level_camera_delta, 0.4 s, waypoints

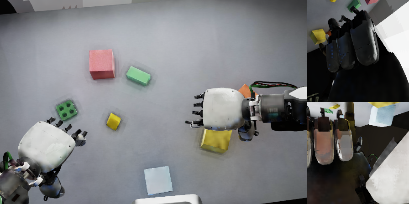R 157 911 184, -13 87 -48, 97 1 -24, 96, tips 33 137 69, 38 12 79, 26 76 4, 40 74 -8, 53 73 -26. L -186 850 92, 60 77 -23, 36 0 93, 94, tips 30 -135 73, 31 -15 78, 20 -73 12, 33 -72 -2, 47 -71 -15. Camera 974, 0 96 26, 100 0 0

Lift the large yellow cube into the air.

R502513498499500500480t501497500i501502500 L500500500500500500500
